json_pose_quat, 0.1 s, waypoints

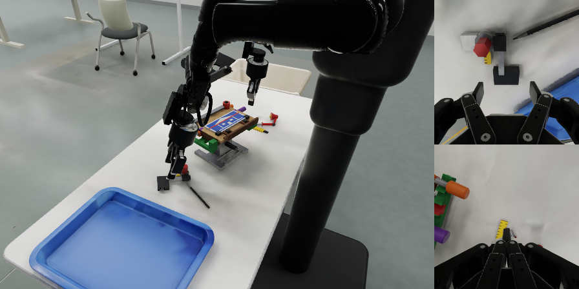R 342 -147 108, 8 3 -100, 21 -98 -1, 0. L 401 288 64, 26 24 -94, -69 73 0, 72. Camera -76 807 677, 41 -69 -60, -86 -52 1
{"right": {"position": [0.342, -0.147, 0.108], "rotation": [0.009, -0.994, -0.105, -0.039], "gripper": 0.000}, "left": {"position": [0.401, 0.288, 0.064], "rotation": [0.167, -0.363, 0.914, 0.065], "gripper": 0.072}}

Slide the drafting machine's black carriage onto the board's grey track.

{"right": {"position": [0.351, -0.150, 0.066], "rotation": [0.001, -0.999, 0.033, -0.022]}, "left": {"position": [0.403, 0.292, 0.053], "rotation": [0.170, -0.360, 0.915, 0.064], "gripper": 0.071}}
